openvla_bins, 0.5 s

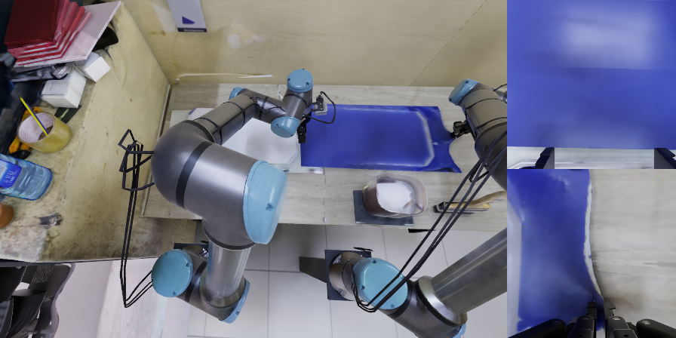R 829 -141 944, 2 34 94, 100 -1 -2, 9. L 197 -152 951, 20 34 92, -2 94 -34, 88. Camera 892, -3 -34 -94

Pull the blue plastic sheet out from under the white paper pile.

149 129 127 128 128 128 0 125 125 121 128 128 128 255
